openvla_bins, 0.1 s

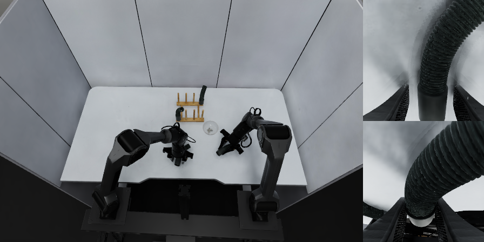R 205 145 1113, -53 67 53, 60 73 -32, 28. L -17 194 1111, -1 62 78, 97 19 -14, 46. Camera 1059, -2 -53 -85

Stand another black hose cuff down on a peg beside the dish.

126 108 135 138 125 134 43 128 128 128 128 128 128 117
